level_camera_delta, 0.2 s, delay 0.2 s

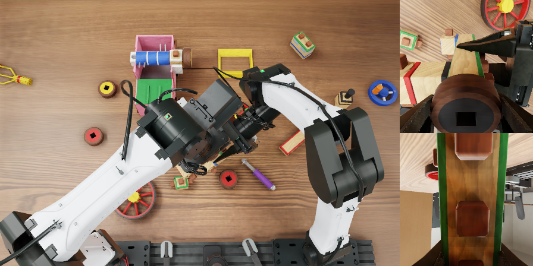R 29 775 209, -72 48 -51, 58 2 -81, 31. L 9 676 194, 20 97 16, 78 -25 57, 51. Camera 905, -1 95 32, 100 1 0

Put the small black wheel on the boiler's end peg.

R500500500500500500469 L500503500500500500459
